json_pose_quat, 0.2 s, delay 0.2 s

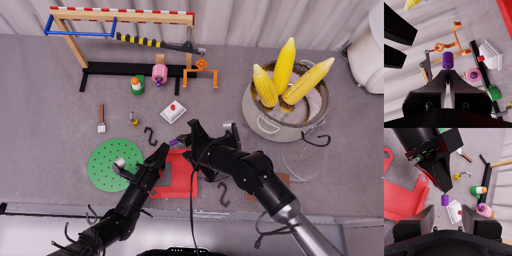R 354 12 169, 43 60 -67, 66 30 69, 42. L 360 69 128, 91 -41 -8, 6 33 -94, 5. Camera 139 0 772, 40 -1 -91, 3 -100 2
{"right": {"position": [0.354, 0.012, 0.169], "rotation": [0.049, 0.434, 0.805, 0.401], "gripper": 0.042}, "left": {"position": [0.360, 0.069, 0.128], "rotation": [0.455, -0.291, 0.675, -0.502], "gripper": 0.005}}

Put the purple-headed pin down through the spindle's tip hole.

{"right": {"position": [0.359, 0.022, 0.156], "rotation": [0.046, 0.439, 0.804, 0.398], "gripper": 0.041}, "left": {"position": [0.360, 0.069, 0.130], "rotation": [0.457, -0.289, 0.673, -0.505], "gripper": 0.000}}
